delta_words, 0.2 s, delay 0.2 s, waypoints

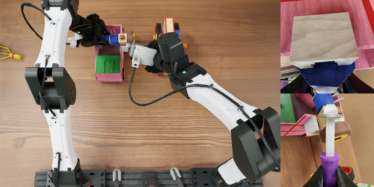R 13 722 404, -50 55 67, 25 -65 72, 15. L -123 755 461, 63 78 4, 1 -7 100, 34. Camera 905, -1 95 32, 100 1 0

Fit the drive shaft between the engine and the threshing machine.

R right 0 tipaway 0 close 15 L right 2 down 2 ccw 1 tipleft 4 close 34
